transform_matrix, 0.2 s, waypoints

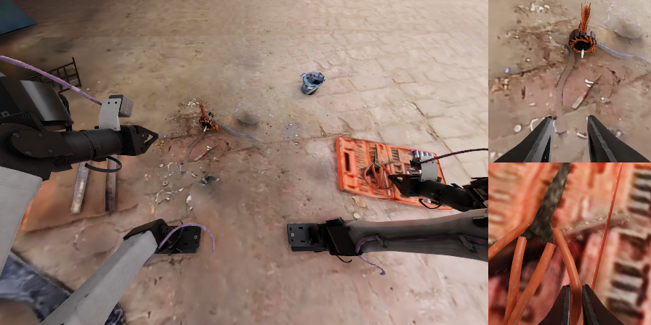R 189 -578 48, 60 2 -80, 3 -100 -1, 9. L 278 266 225, 62 -25 -74, -17 -97 18, 28. Camera 57 -2 560, 37 -1 -93, -2 -100 0
right matrix: 0.798 0.033 0.602 0.189 0.023 -0.999 0.025 -0.578 0.602 -0.006 -0.798 0.048; gripper: 0.009
left matrix: 0.763 -0.173 0.623 0.278 -0.017 -0.969 -0.248 0.266 0.646 0.178 -0.742 0.225; gripper: 0.028

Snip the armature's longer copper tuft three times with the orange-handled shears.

right matrix: 0.802 0.034 0.596 0.181 -0.038 -0.993 0.108 -0.560 0.596 -0.109 -0.796 0.031; gripper: 0.000
left matrix: 0.762 -0.174 0.624 0.278 -0.019 -0.969 -0.248 0.266 0.647 0.177 -0.741 0.225; gripper: 0.027
